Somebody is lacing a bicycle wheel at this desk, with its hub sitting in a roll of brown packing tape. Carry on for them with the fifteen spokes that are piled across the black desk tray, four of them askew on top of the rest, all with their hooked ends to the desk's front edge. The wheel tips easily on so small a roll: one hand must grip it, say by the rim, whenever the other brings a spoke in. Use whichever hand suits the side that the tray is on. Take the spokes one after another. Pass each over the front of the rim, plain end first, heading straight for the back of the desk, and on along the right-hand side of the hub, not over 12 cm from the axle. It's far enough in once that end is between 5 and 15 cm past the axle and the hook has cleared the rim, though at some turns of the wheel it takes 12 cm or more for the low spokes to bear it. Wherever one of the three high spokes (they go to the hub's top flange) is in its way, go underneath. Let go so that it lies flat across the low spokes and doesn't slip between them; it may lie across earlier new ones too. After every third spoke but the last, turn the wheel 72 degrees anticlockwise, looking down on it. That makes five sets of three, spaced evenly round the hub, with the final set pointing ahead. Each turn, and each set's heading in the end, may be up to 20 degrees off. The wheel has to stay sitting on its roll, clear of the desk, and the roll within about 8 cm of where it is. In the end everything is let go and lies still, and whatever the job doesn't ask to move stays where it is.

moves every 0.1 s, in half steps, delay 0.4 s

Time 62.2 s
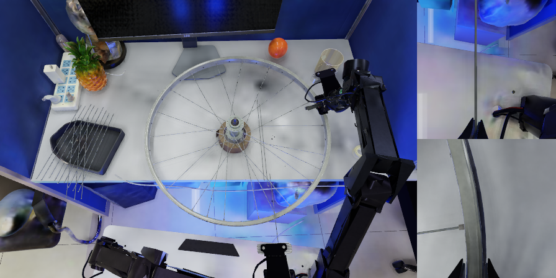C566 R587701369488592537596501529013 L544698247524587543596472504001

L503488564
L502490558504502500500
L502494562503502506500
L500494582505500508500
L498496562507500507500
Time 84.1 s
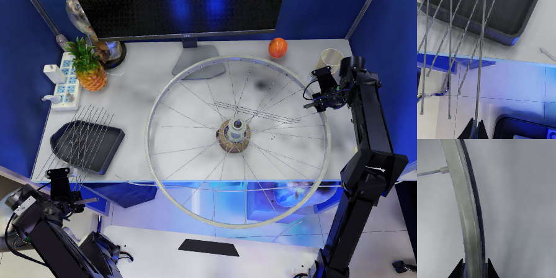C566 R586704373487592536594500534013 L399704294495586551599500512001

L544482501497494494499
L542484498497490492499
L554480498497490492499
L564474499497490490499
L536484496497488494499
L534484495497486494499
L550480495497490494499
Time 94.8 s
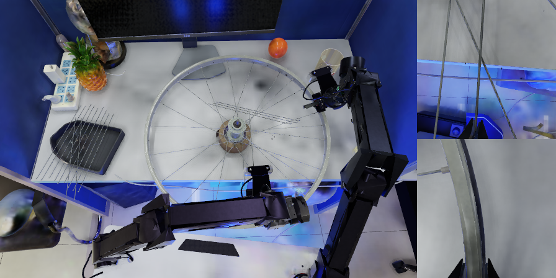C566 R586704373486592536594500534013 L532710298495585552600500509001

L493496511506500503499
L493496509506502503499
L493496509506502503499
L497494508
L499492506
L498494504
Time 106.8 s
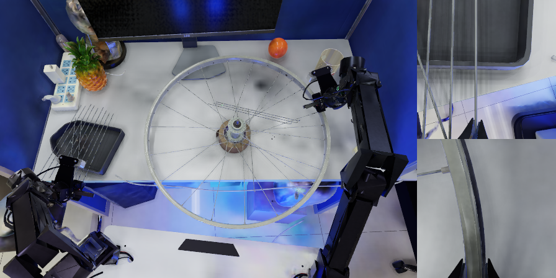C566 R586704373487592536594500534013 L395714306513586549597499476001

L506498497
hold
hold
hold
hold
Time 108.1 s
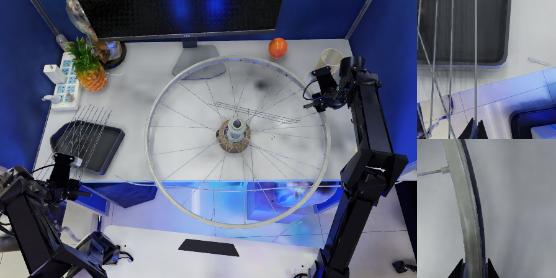C566 R586704373487592536594500534013 L398704304513586549597499476001

L569478483495490490499
L543488488495490492499
L541488488495488492499
L553482486495490492499
L565476483495488490500
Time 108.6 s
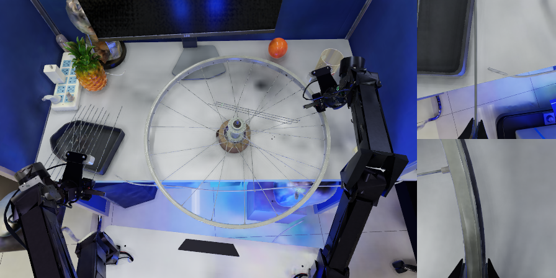C566 R586704373487592536594500534013 L413698302516585550597495478001

L539484488495488494500
L537486486497486494500
L549480483497488494500
L558474482497488492500
L533484491497486494500
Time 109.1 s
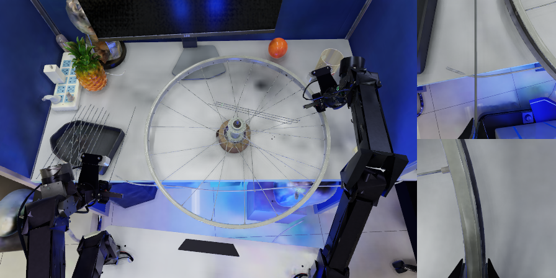C566 R586704373487592536594500534013 L426693299519585548598488482001

L533486487497484494500
L548482481497486494500
L558478478499486492500
L531486491500484496500
L531486489499484494500
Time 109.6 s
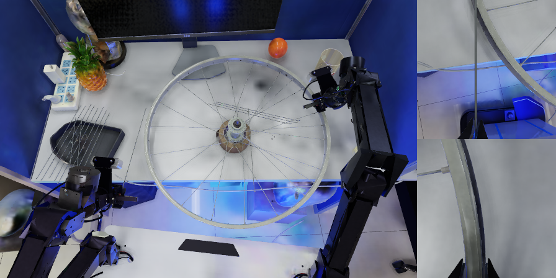C566 R586704373487592536594500534013 L439688294522585547597483485001

L546482479499486494500
L557478472501486492500
L533486487501484494500
L533488485501486494500
L546484475501490494500
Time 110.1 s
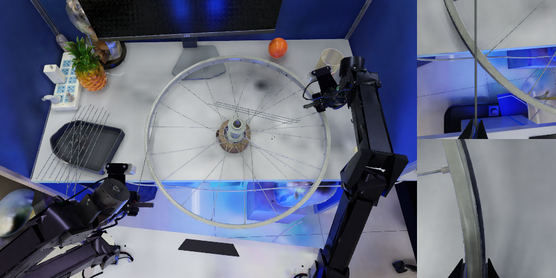C566 R586704373487592536594500534013 L451684288526585545597477489001

L557482468501490492500
L532488483503488494500
L532490481503488494500
L543488471503490492500
L557486464503490490500
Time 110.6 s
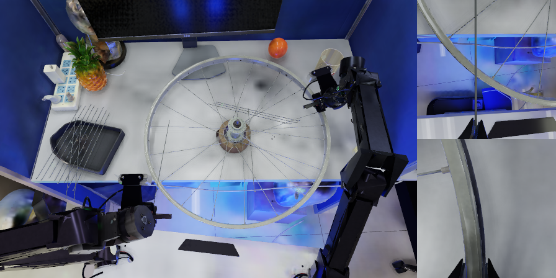C566 R586704373487592536594500534013 L464681280528585544596472493001

L536490480503492494500
L536490478503492492500
L545492467505492491500
L556494458503492490500
L538494478505492491500
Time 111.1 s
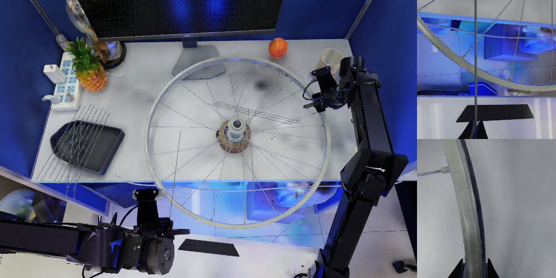C566 R586704373487592536594500534013 L475679271531585543594467498001

L538494476505494491500
L545496467505494491500
L554498456503496490500
L538496474503496492500
L538498474505494491500
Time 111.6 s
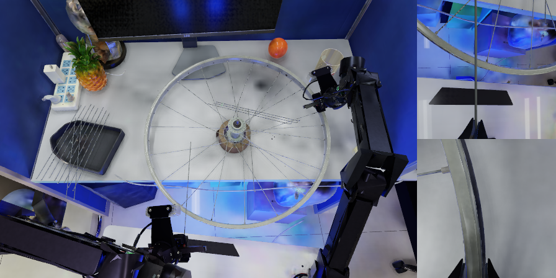C566 R586704373487592536594500534013 L484678262533584544593463501001

L544500463505494491500
L553504452505496489500
L537500472505496491500
L536502474505496491500
L542504463505496491500
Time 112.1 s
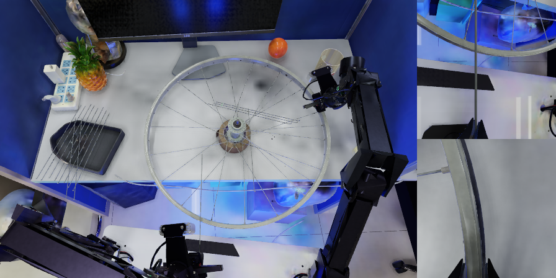C566 R586704373487592536594500534013 L494679252536582544591459503001

L551508450505498489500
L535504470505498491500
L535504472505496491500
L542506463505496491500
L547512451505498491500
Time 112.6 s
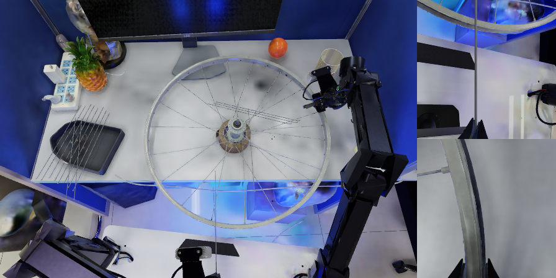C566 R586704373487592536594500534013 L504681240539581544589455504001

L533506470505498491500
L533506470505498491500
L540506462505498491500
L547514449505498491500
L531508471505498493500
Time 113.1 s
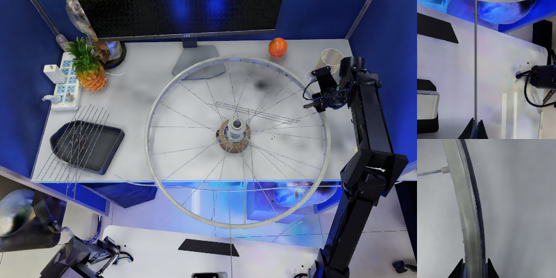C566 R586704373487592536594500534013 L513684229542579544587451505001

L531506473507498493500
L540506462507498491500
L545514451507498491500
L527510471505498493500
L532508475505498493500
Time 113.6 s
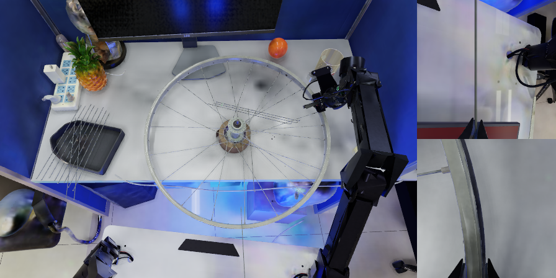C566 R586704373487592536594500534013 L522687218545578543585447506001

L545508467505498493500
L550516459508498495500
L531514509507500505500
L516508559507500511500
L515500587506500516500
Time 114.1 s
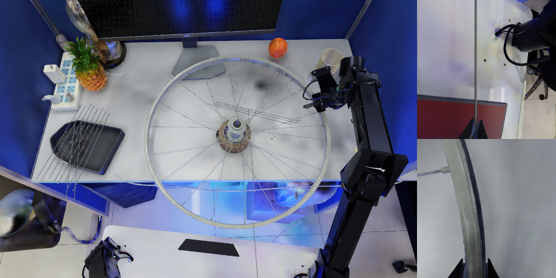C566 R586704373487592536594500534013 L531691207549576543582444506001

L511496587502502516500
L500496580502506518500
L498496579502506518500
L500496556503504514500
L498498559504504516500
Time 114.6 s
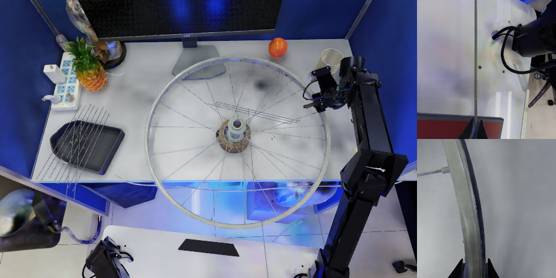C566 R586704373487592536594500534013 L537695213542579545586450507001

L495498569504506520500
L495498583504506522500
L497496565504504516500
L494500559504504516500
L495502565504506520500
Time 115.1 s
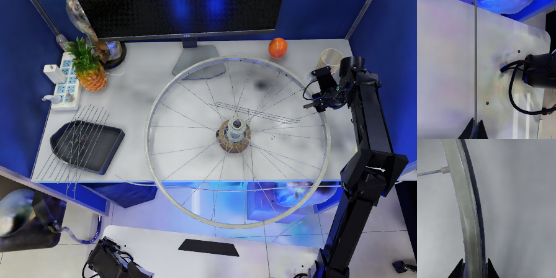C566 R586704373487592536594500534013 L537696228531585543593463506001

L495504583504504524500
L495506565506504517500
L492510559506506517500
L495510565506506517500
L495512583508504519500
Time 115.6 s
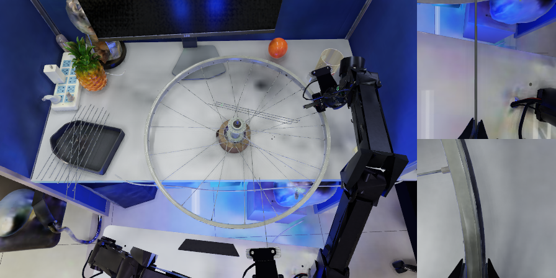C566 R586704373487592536594500534013 L537696244520589542597476505001

L495508565508502515500
L494508561507504513500
L495508567507506513500
L495510583508504515500
L497508567507502511500
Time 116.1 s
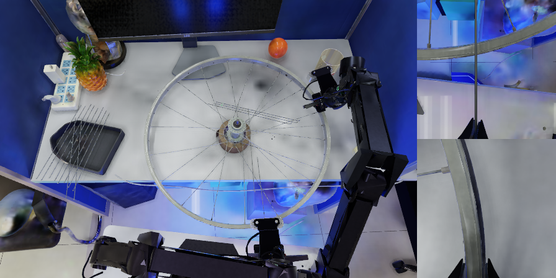C566 R586704373487592536594500534013 L536699260509590543599488504001

L494506563509504511500
L495506571511504511500
L497506585511502511500
L497504569511502507500
L497504565511504505500
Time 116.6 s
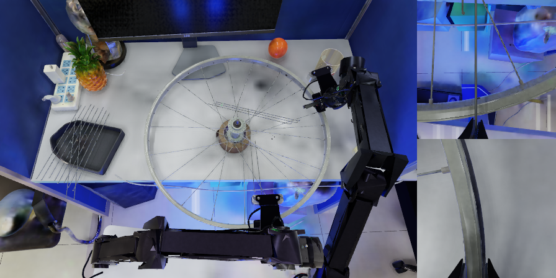C566 R586704373487592536594500534013 L536701274502590544600496503001

L499504566510504503500
L497502573510502503500
L495502567510502503500
L496502543508502503500
L499506532508502503500
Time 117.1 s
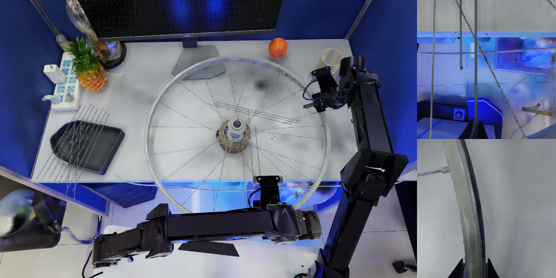C566 R586704373487592536594500534013 L536703288499589546600500502001

L499508530508502503500
L497510530508502503500
L495508531508500503500
L497506526508500503500
L496504524508502503500
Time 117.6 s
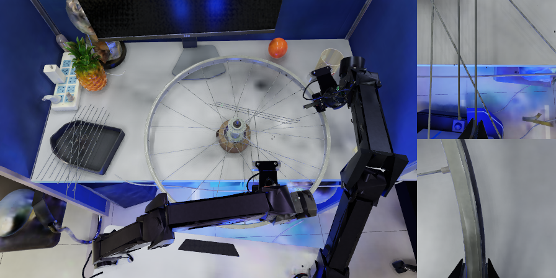C566 R586704373487592536594500534013 L536704298499588548600500501001

L495506525508502503500
L495506525506500503500
L496500521506500503500
L497498514506500503500
L497498510506500503500
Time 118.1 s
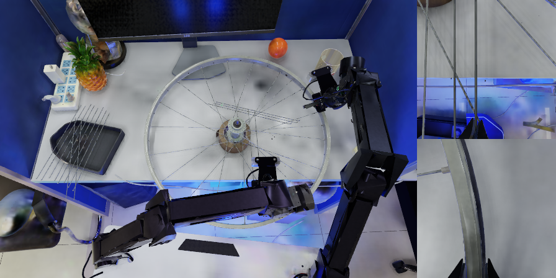C566 R586704373487592536594500534013 L536707303499587550600501501001

L495498509506500503500
L495498509506500503500
L495498509506500503500
L495498507
L496500504
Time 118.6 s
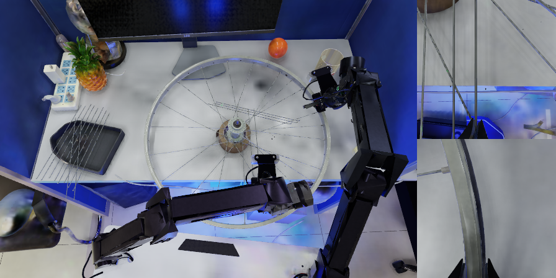C566 R586704373487592536594500534013 L536708305499586550600501501001

hold
hold
hold
hold
L500500500500500500514
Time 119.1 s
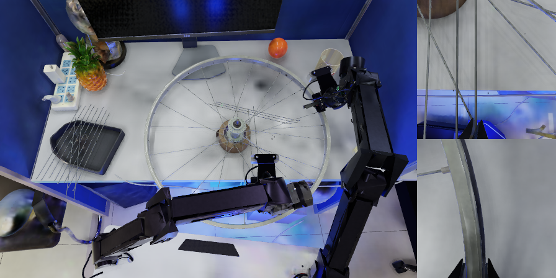C566 R586704373487592536594500534013 L535707306497585552600502501001

L500500500500500500510
L500500500500500500506
hold
hold
hold
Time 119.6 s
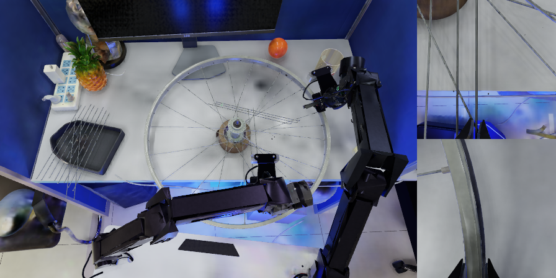C566 R586704373487592536594500534013 L535707306497585553600502501007

L499466492500500496500
L496434484
L464416480499500492500
L427418479499498492500
L418452488497498494500
L425482496
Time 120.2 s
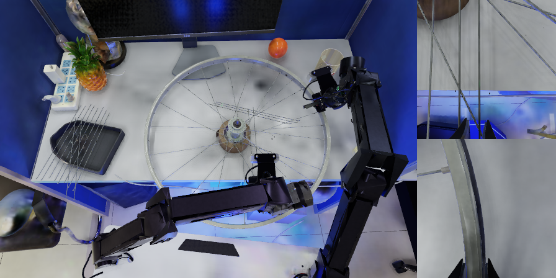C566 R586704373487592536594500534013 L535705305497585553600503501011

L428500499498496498500
L456496499
L458494498
L441496498
L430494499
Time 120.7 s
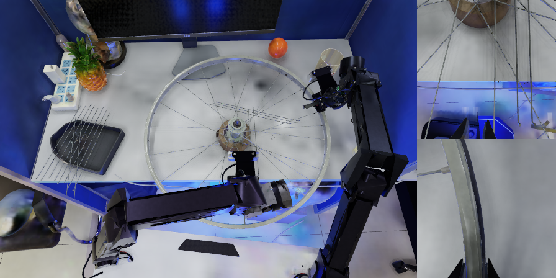C566 R586704373487592536594500534013 L518693302498585553600501502011

L456494501
L456498499498498496500
L441500496
L429498497
L456496499
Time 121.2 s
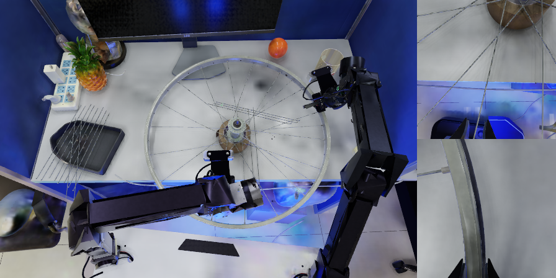C566 R586704373487592536594500534013 L503692302498585553600501503011

L456498499
L441500498496500498500
L430498499
L453500497
L453502497498500498500
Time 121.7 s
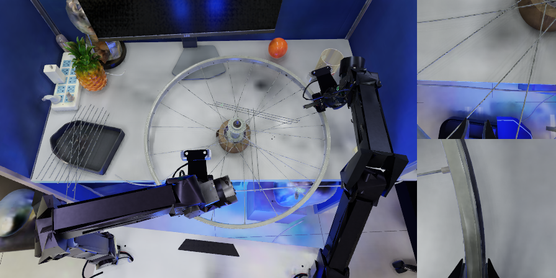C566 R586704373487592536594500534013 L489692302498585553600500504011

L441502496
L429500497
L453500497498500500500
L453502497
L441504496
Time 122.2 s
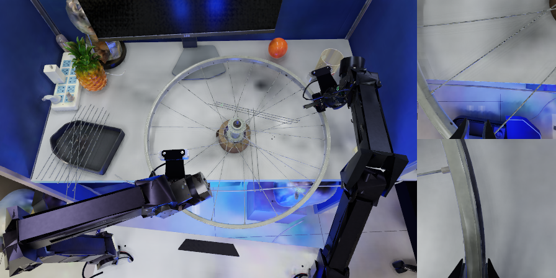C566 R586704373487592536594500534013 L472691302497585552600500506011

L429502495496500498500
L453502495
L453504495
L441508494496502500500
L429506495
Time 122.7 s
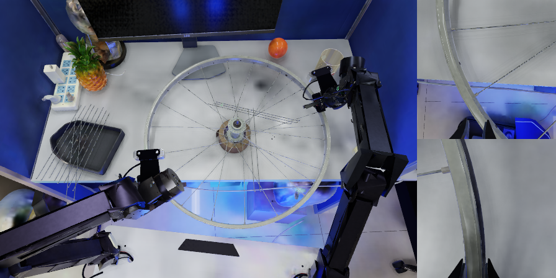C566 R586704373487592536594500534013 L459691302496585552600500507011

L455506495
L457506494498504500500
L443508494
L433508493498502498500
L461506496
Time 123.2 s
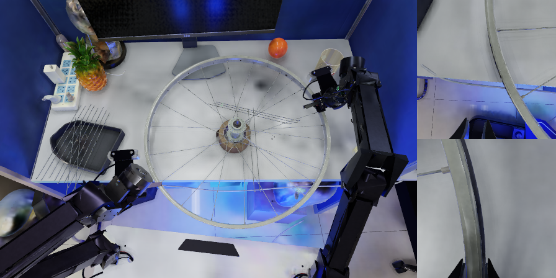C566 R586704373487592536594500534013 L444691302495586552600500509011

L461508496498506498500
L447512495
L437510494
L466504500502510498500
L468508499502510498500
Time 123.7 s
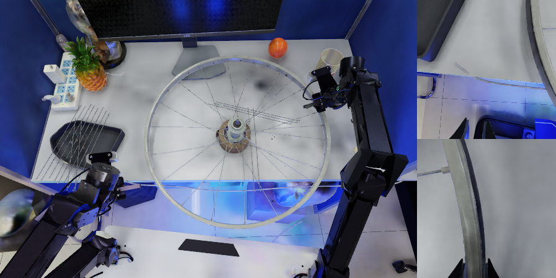C566 R586704373487592536594500534013 L429693300494586551599501511011

L452512499502508498500
L439516496502506498500
L464508504504512498500
L466512502506512497500
L455518497506508497500
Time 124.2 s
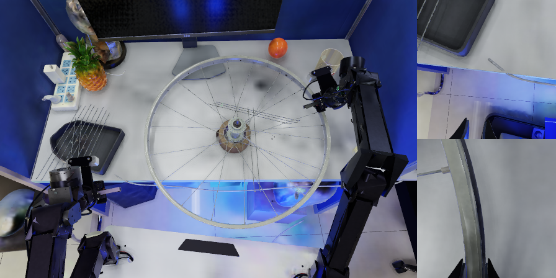C566 R586704373487592536594500534013 L413696297492587548599501515011

L451522495506508499500
L462514502508510499500
L472512503508508499500
L478512502508506499500
L484512502508506499500
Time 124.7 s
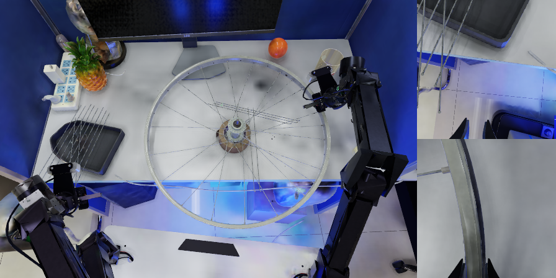C566 R586704373487592536594500534013 L402701294493588547599500515011

L486508503508506499500
L490506505508504499500
L491504507508504499500
L493502507508504497500
L493502507508502497500
